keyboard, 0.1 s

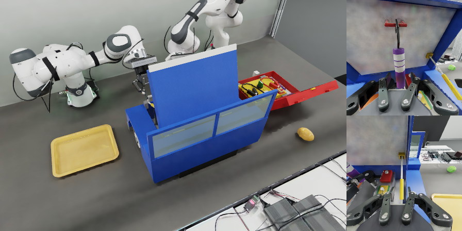R -112 771 894, 32 66 -68, -91 0 -42, 42. L 73 761 917, 21 20 -96, -98 0 -22, 62. Camera 1077, 0 71 70, 100 0 0

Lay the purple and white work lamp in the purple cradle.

L> x1
